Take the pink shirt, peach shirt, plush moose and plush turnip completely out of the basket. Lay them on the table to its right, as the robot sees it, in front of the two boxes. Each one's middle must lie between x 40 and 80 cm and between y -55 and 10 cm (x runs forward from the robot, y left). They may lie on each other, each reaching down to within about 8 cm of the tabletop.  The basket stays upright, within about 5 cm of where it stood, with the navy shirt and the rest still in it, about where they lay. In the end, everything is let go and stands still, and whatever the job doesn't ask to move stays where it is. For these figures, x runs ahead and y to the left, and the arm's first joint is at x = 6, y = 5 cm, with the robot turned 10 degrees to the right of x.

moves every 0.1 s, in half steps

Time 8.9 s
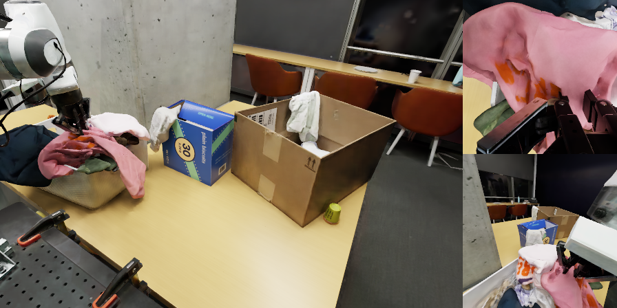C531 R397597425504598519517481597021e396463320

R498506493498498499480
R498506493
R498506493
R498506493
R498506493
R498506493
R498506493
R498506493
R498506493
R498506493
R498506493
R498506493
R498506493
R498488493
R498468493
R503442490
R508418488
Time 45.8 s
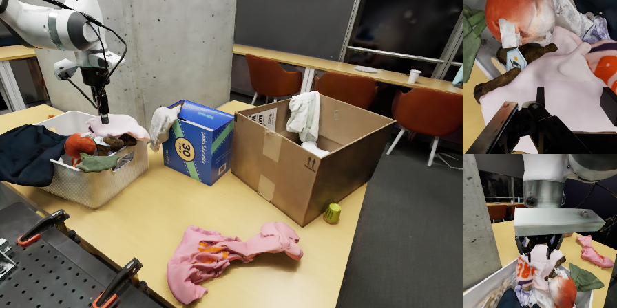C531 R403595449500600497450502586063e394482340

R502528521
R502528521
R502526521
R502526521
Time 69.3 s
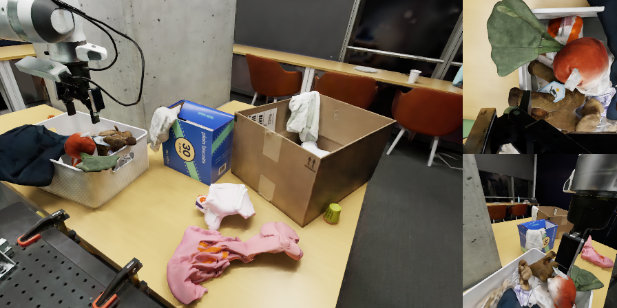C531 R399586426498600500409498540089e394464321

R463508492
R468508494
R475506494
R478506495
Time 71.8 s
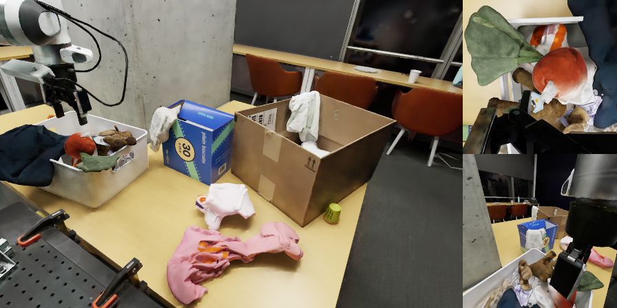C531 R391589426500600500409500541089e392465322

R506576502
R506586502
R503572503
R505560504
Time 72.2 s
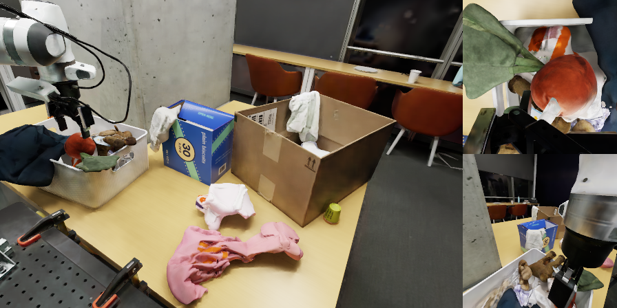C531 R390600425499600500408499540089e393468327

R505548504
R507538504
R507534504
R505526504
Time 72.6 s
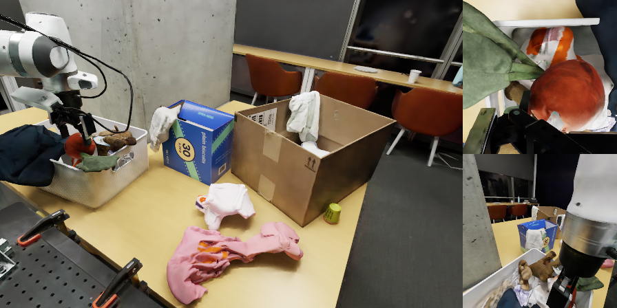C531 R390606425499600500408499540089e394471330

R505522504
R505520504
R505522504
R505524504
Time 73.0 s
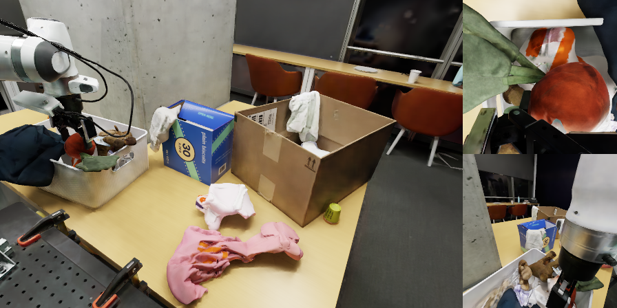C531 R390609425499600500408499540089e394472331

R506524502
R505518504501500498460
R505512504501500498460
R505506504501500498460
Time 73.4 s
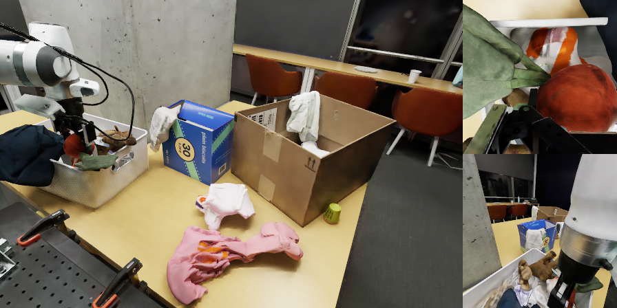C531 R391610425499600500408499540074e395473332

R503506503499500497460
R504506501499500497460
R504506501499500497460
R504506501499500497460
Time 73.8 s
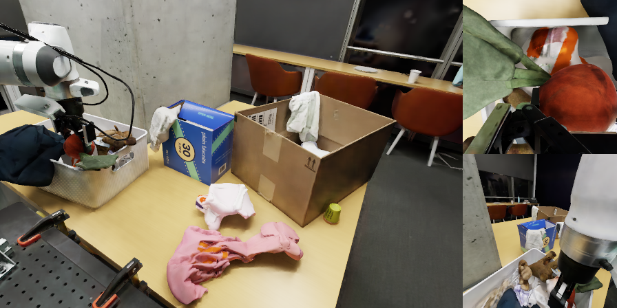C531 R391611425499600500408499540072e394473332

R503506503
R503504503
R503504503
R503504503
R503504503
R503504503
R503504503
R503504503
R503504503
R503504503
R503504503
R503504503
R503494503
R503482503
R503464503
R503446503
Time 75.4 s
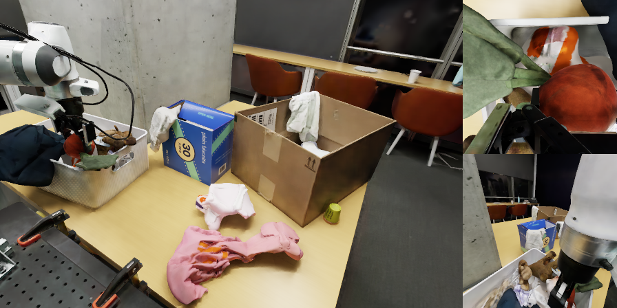C531 R391610426499600501408499540072e394472331

R506420500
R508400494
R511386487
R514380481
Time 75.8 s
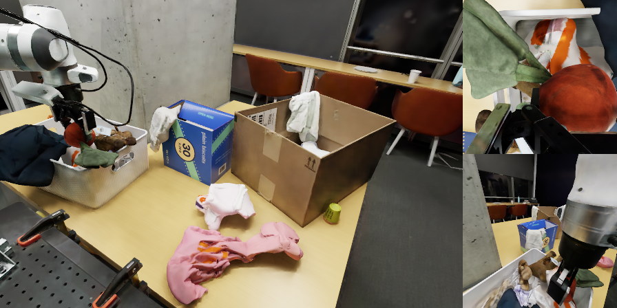C531 R392600427501600502408500540072e393469327

R509408480
R504438480496500505490
R498466480496498507490
R494482479494498506490
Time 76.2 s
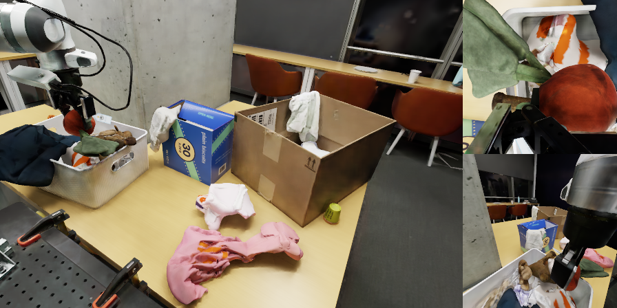C531 R394592427502600503409501541072e393465323

R494488479494498506490
R493486481494498506490
R494486486496498505490
R495486488
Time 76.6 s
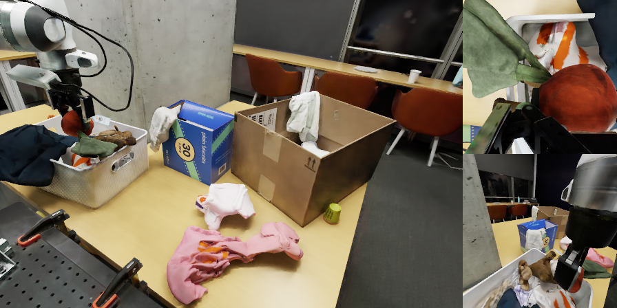C531 R394591425500600500408500540072e393465322

R498488493
R497494495
hold
hold
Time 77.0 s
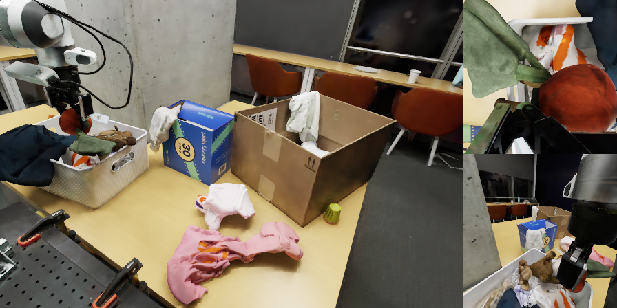C531 R393590424499600500408499540072e393464321

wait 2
R501502504
R501502504
R501502504
R501502504
R501502504
R501502504
R501502504
R501502504
R501502504
R501502504
R501502504
R521502488
R539504470500498500490
R560504450500490500490
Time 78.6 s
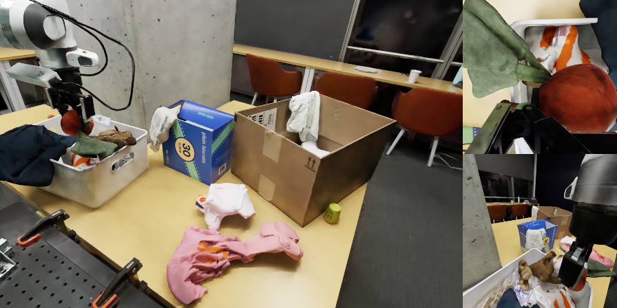C531 R396591423499600499408500540072e394464321

R572502433500480500490
R564496432502478501490
R561492427503474499490
R560490425503472499490
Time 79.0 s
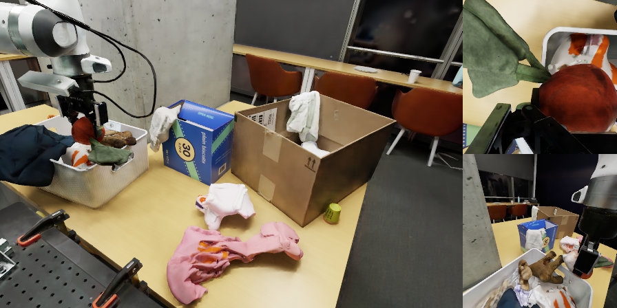C531 R407592415499600499405500530072e396462317

R563492421503470499490
R547492437502476501490
R550492436502476501490
R552492435502474501490
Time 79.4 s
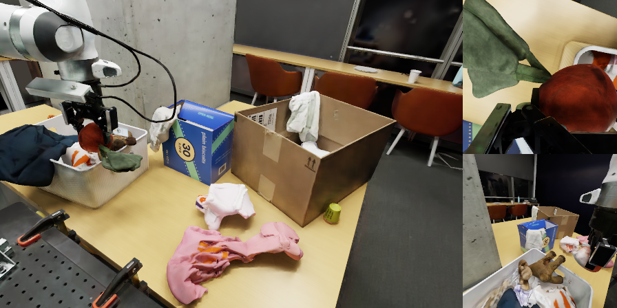C531 R415592407499600499402499519072e397459312

R561492427503470499490
R549492440503476499490
R552494437503474499490
R552496435502472501490
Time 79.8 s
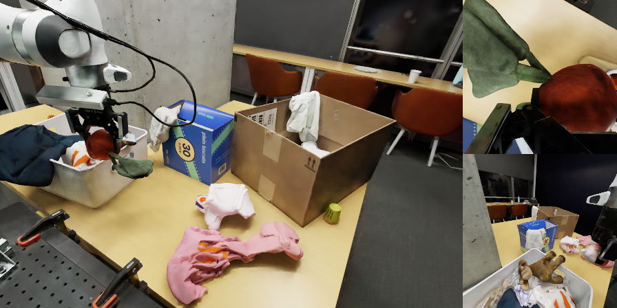C531 R424593399500600498400500506072e398457308

R560500431504470501490
R548498442504476501490
R547512444504476499490
R545524445503472499490
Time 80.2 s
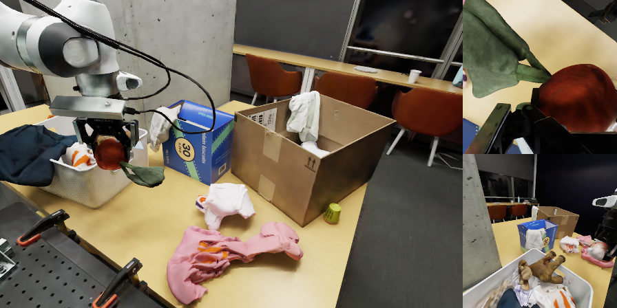C531 R433595391499600499400499494072e400457305

R550536442503468499490
R540530454503476499490
R535546463503476499490
R529564474503472499490
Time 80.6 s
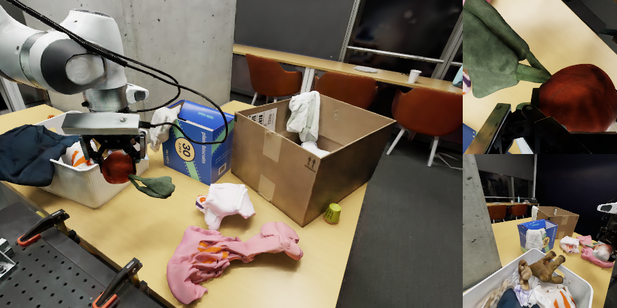C531 R439600384499600499402499482072e402457305

R526584477501468498490
R523572482500474500490
R520580490500482500490
R518584495501486498490
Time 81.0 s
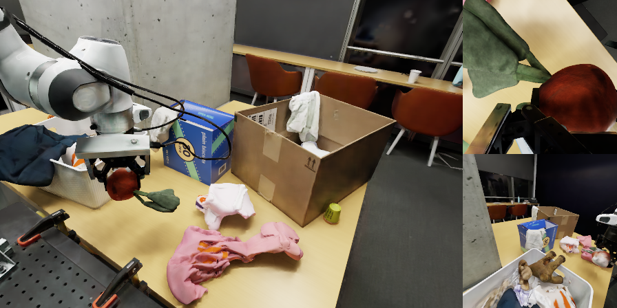C531 R441611381498600500404498473072e407461310

R515594499501488496490
R512578502499490497490
R511584504499492497490
R514586509499494497490
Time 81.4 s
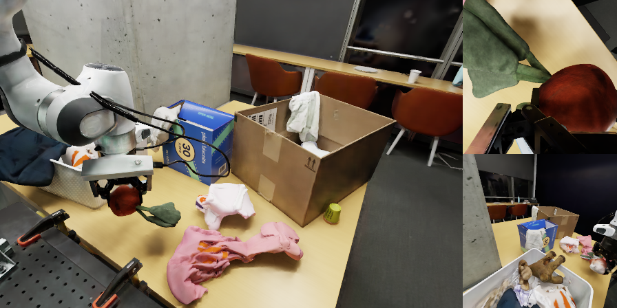C531 R441622379498600500404498471072e412466317

R515588511501494496490
R515588511499494496490
R513580511
R511568512
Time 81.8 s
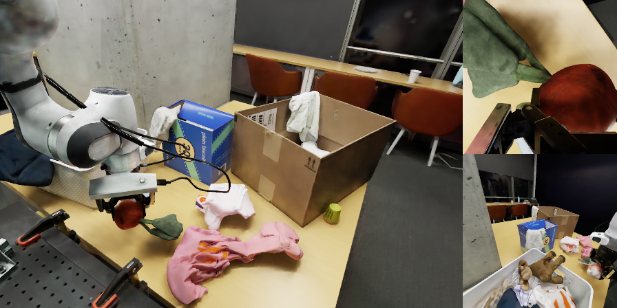C531 R442634378498600500405498470072e417473323

R510554514
R508538513
R508530513
R509526511
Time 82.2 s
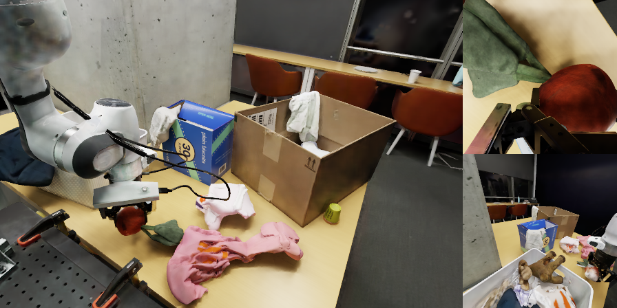C531 R442639379498600500405498469072e419477327

R507526511
R508526509
R506528508
R506528508
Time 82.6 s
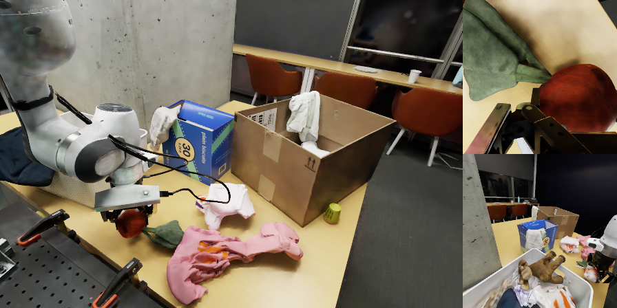C531 R443642379498600500405498469072e420479329

R506522508501498498517
R508516509501498496517
R508510509501498496517
R508506507499498496511
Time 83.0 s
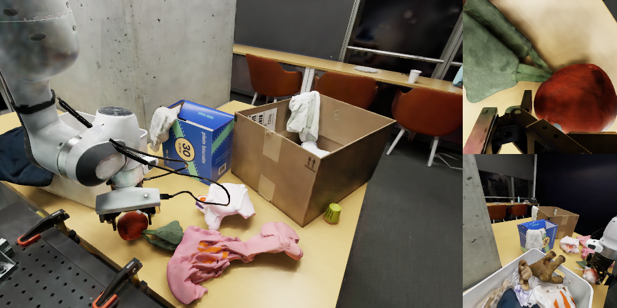C531 R443644379498600500405498469088e420481330

R506506506
R504506506
R503506505
R501506503
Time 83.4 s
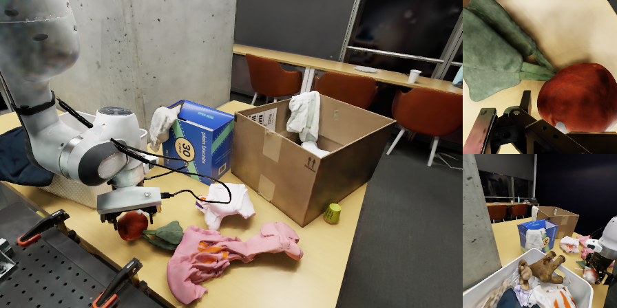C531 R443644380500600500405500469089e420481330

R499504502
hold
hold
hold
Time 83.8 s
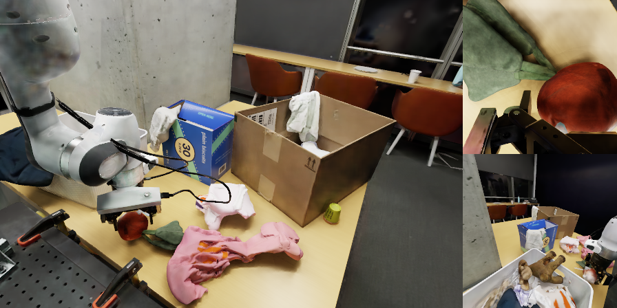C531 R443645380500600499405500468089e419481331

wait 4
R500474500
R500448500
R500414500502496501500
R497382495503494499500
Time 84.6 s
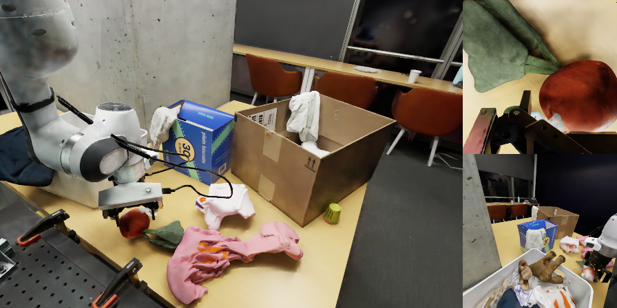C531 R445640383501600501405502468089e418479329

R489352488503482497500
R485332482504472493500
R472326489506466489461
R463326497506462487461
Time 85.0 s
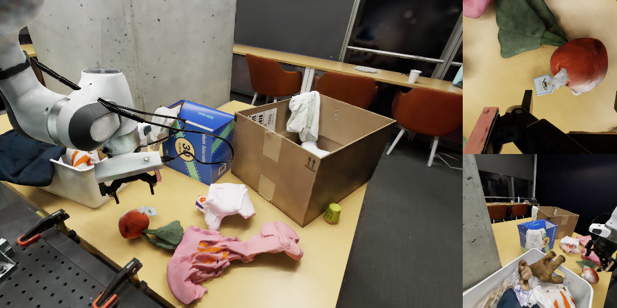C531 R445620387506600507409509458081e411467318

R446342516506460487464
R435356534506460487475
R432388543504462487485
R433416546502466488500
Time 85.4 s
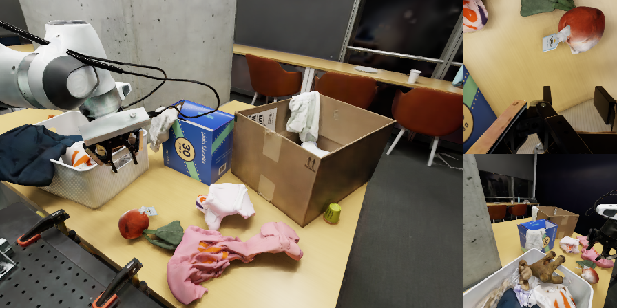C531 R437600396512598515419518444050e402458308

R437438545501470490500
R458460526498480493500
R461470536501482492500
R460472546501480492500
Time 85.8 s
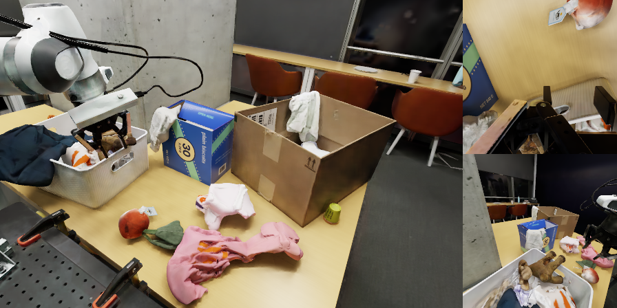C531 R429595403514597519428523435050e398457306

R451472560501478490500
R461478550501484492500
R459492556501484492500
R458504560501482492500
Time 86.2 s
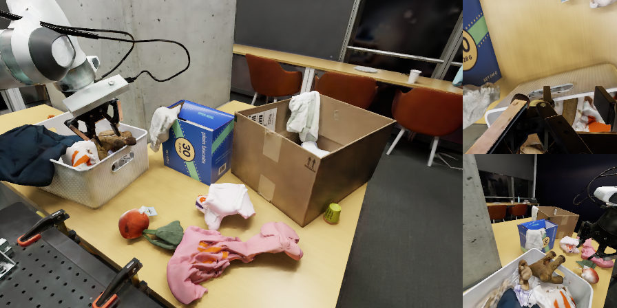C531 R422591411516596524436529429050e397457308

R455512568501480492500
R463514557502484494500
R468516555501488496500
R476516549501492496500
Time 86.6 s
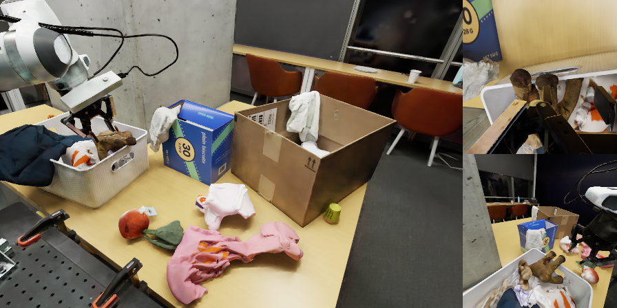C531 R416593419517595526443531424050e397460313

R480514548501494496500
R482514543501494496500
R486512537
R488510530
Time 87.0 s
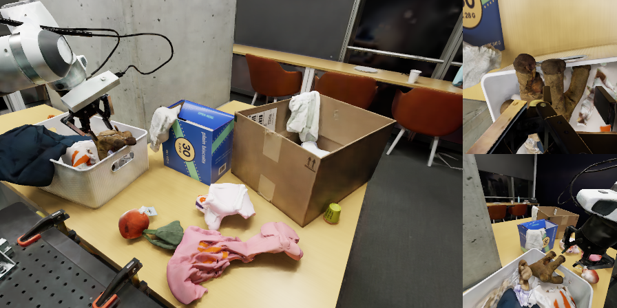C531 R412594424518595527445533423050e397462317

R491508527501496498500
R493506523
R493506521
R493506521
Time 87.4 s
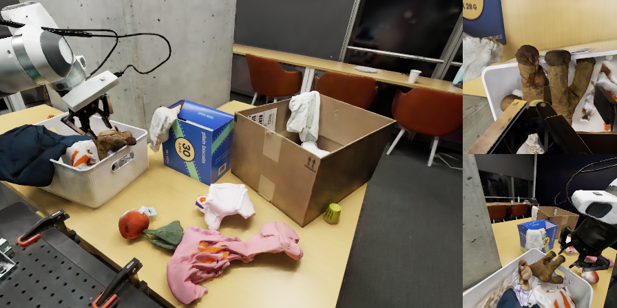C531 R411595427518594528447533422050e397463319

R496506518
R498504512
R502504507
R503502505
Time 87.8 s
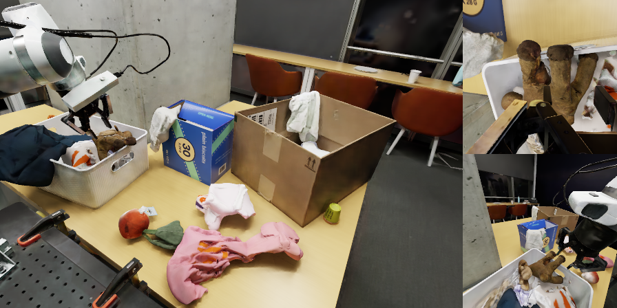C531 R410595428518594528447533422050e397464320

R503502503
R503502503
hold
hold
hold
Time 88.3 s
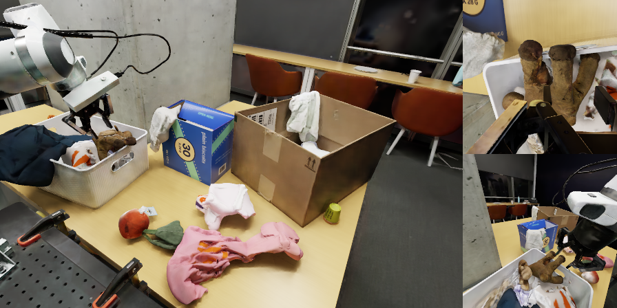C531 R410596429518594528447534422050e397464320

hold
hold
hold
hold
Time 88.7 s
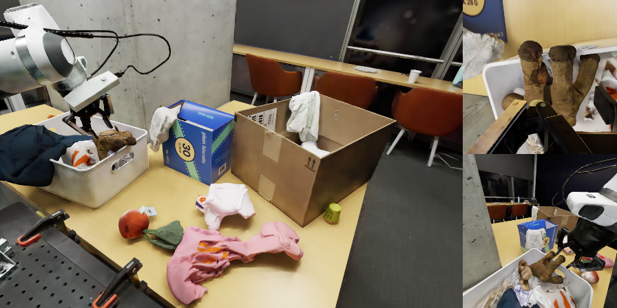C531 R410596429518594528447533422050e397464321

hold
R508522507
R515540513
R516546516
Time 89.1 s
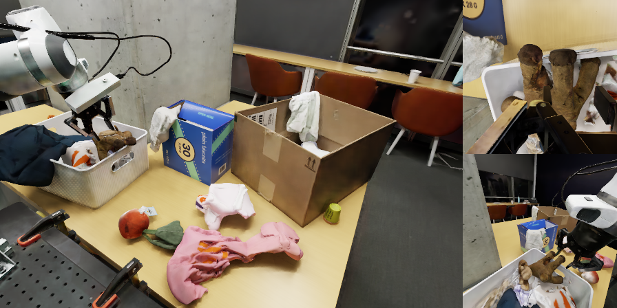C531 R412598429519594527447533422050e397465322

R512552521
R507550525
R504544527506496502500
R500538525506496502500
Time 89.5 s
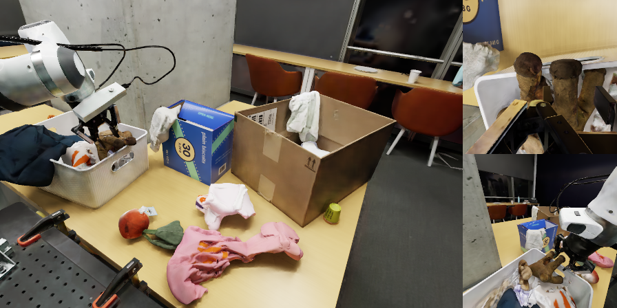C531 R414605430520595525447532421050e398469327

R500528521508498502500
R498522518507498504500
R499518516505498504500
R499518516505498504500
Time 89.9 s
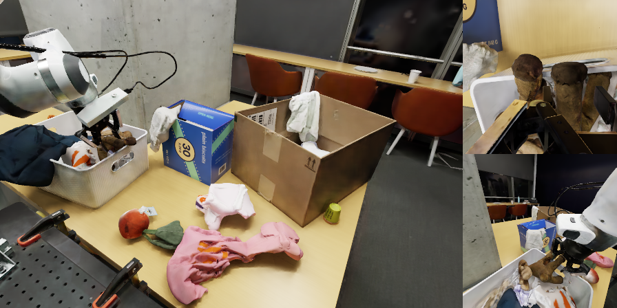C531 R415608431520595526447533422050e399471330

R499518516505498504500
R499520516505498504500
R498516514505498504460
R496510511505498504460
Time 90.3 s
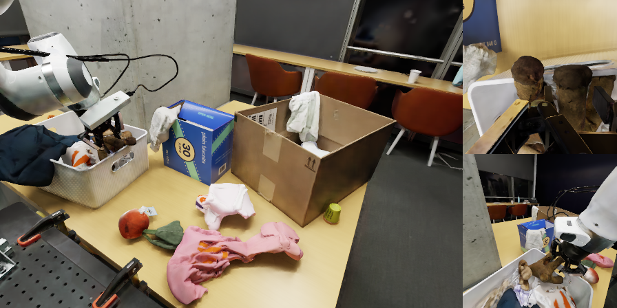C531 R415611432520595525447532421043e399473331

R494506511507498504460
R493502508507498504463
R492504506505498504471
R492504506505498504475
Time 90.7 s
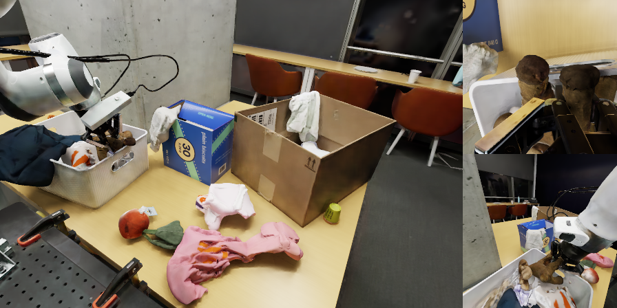C531 R415611433520594526447533422025e399473332

R492504504505498504476
R493504502503498503476
R494504500
R494504498
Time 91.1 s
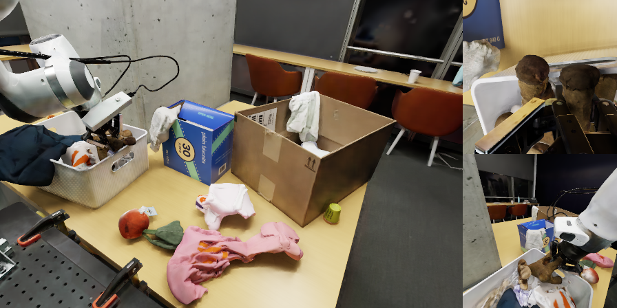C531 R415611434519594528448534422024e399474332

R494502498
R495502496
R495502496
R495502496
R497502497
R497502497
R497502497
R497502497
R497502497
R497502497
R497484497
R494464498
R494438498
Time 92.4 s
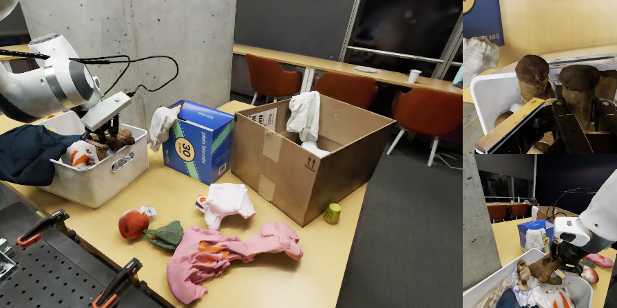C531 R414610434517594529447534422024e399473331

R495412496
R500384487
R502362480
R504344468
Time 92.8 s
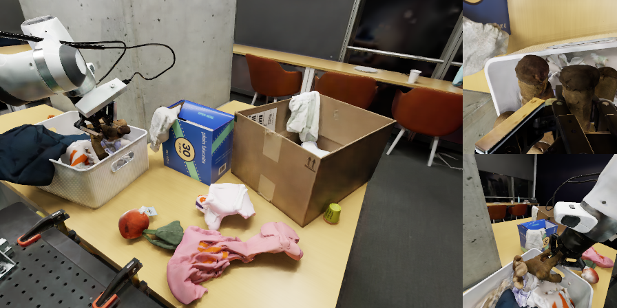C531 R411599436516594530447534422024e399469326

R508336456496502494490
R514374456496502494490
R517414461496502494490
R519452466495502496490
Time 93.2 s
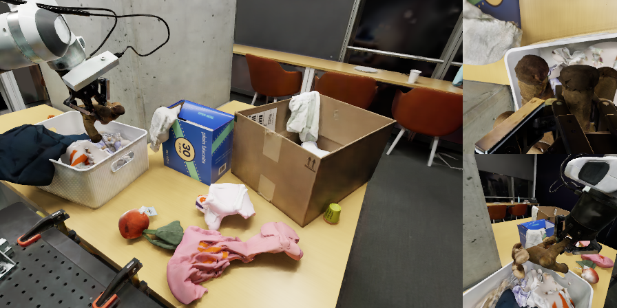C531 R410584433517594530448535422024e396461316

R519476473
R519482479
R519478485
R516474490
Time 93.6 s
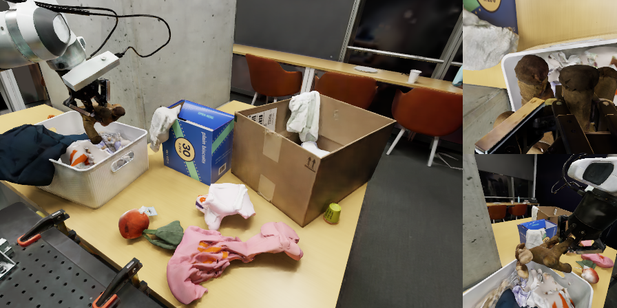C531 R411583431517594528448533422025e396460315

R511476493
R504484495
R499494497
hold
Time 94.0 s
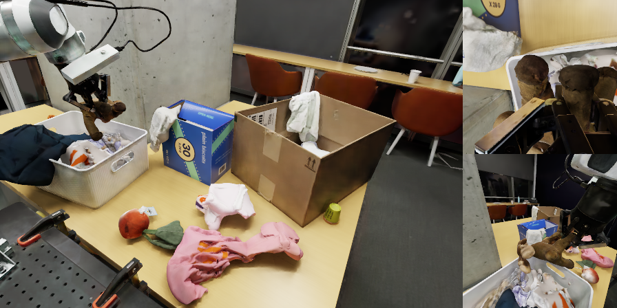C531 R412580430518594528448533422025e395459313

R498506499
R499506502
R501504504
R501502504
R501502504
R501502504
R501502504
R501502504
R501502504
R501502504
R501502504
R501502504
R501502504
R500502506
R526502498
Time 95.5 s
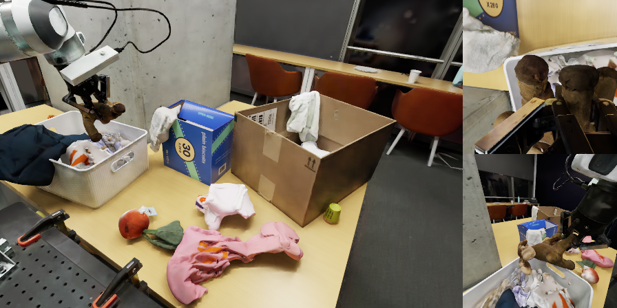C531 R412581430518594527447533422025e396459312

R553504492502498501490
R578504485503492499490
R593504477503486499490
R583506476502484501490
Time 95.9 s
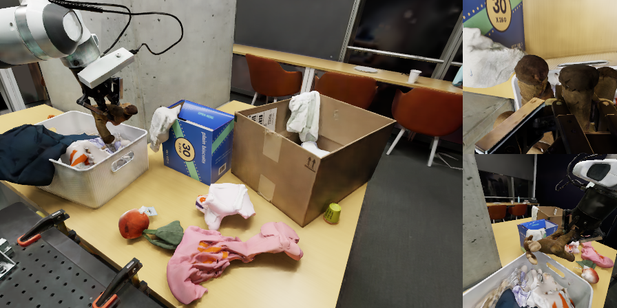C531 R423581428518594528449533420025e399459312

R580506473500482500490
R576506472500482500490
R576504472502480501490
R555504478502482501490
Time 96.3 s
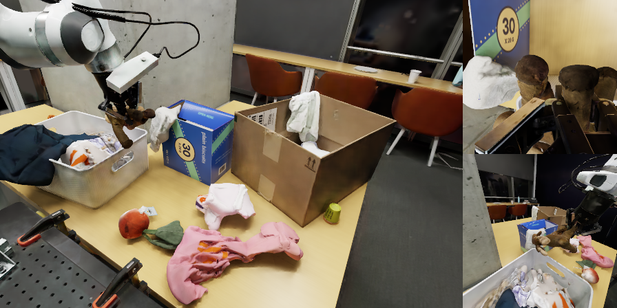C531 R437582424515594529455533417025e403460311

R558504477502482501490
R560506477500482500490
R569506476500480500490
R559506481503482499490
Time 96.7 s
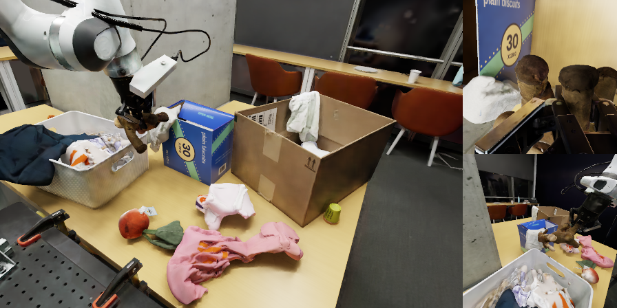C531 R448582420513594530462533414025e407460309

R562514484503482499490
R563524487502482501490
R569532486502480501490
R557528493502484501490
